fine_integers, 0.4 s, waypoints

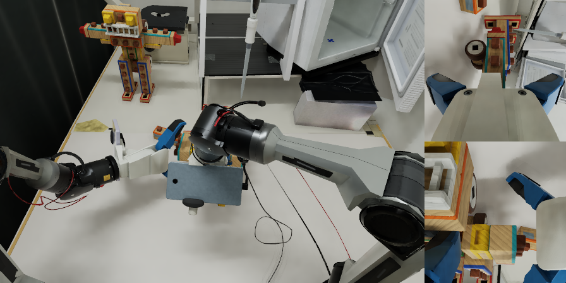R 305 -55 127, 42 -6 -91, 12 99 -1, 29. L 366 14 99, 56 -79 -25, 34 -6 94, 29. Camera -136 -16 705, 66 -5 -75, -3 -100 5
30516,-5482,12693,1548,27053,-470,2882,36586,1434,9903,16668,7711,2641,2933

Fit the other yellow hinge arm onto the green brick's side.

30555,-5267,12690,1487,26981,-343,0,36610,1142,9626,16707,7661,2600,0
